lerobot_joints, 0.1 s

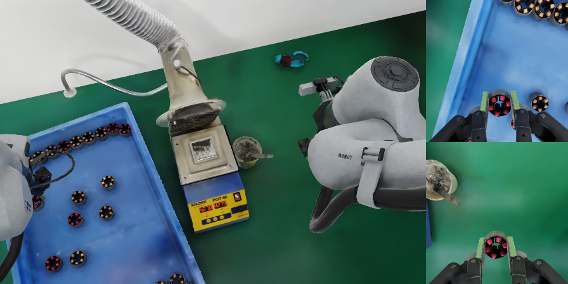R joints 1 1 0 -143 3 155 -4, 517 -303 152, 19 2 -98, 5 -100 -1, 34. L joints -16 24 19 -124 -5 157 -25, 608 353 82, 17 10 -98, 53 -85 0, 34. Camera 184 39 893, 49 -14 -86, -28 -96 0
{"right_j1.pos": 0.7, "right_j2.pos": 1.1, "right_j3.pos": -0.4, "right_j4.pos": -142.9, "right_j5.pos": 3.4, "right_j6.pos": 154.7, "right_j7.pos": -3.8, "right_grip.pos": 37, "left_j1.pos": -15.9, "left_j2.pos": 23.9, "left_j3.pos": 18.8, "left_j4.pos": -124.3, "left_j5.pos": -4.6, "left_j6.pos": 156.9, "left_j7.pos": -24.7, "left_grip.pos": 37}

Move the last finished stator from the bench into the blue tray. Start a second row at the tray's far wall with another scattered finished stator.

{"right_j1.pos": 5.8, "right_j2.pos": -3.2, "right_j3.pos": 5.3, "right_j4.pos": -144.1, "right_j5.pos": -1.2, "right_j6.pos": 151.0, "right_j7.pos": 7.5, "right_grip.pos": 0, "left_j1.pos": -11.3, "left_j2.pos": 39.4, "left_j3.pos": 16.2, "left_j4.pos": -103.3, "left_j5.pos": -8.5, "left_j6.pos": 149.4, "left_j7.pos": -25.5, "left_grip.pos": 0}
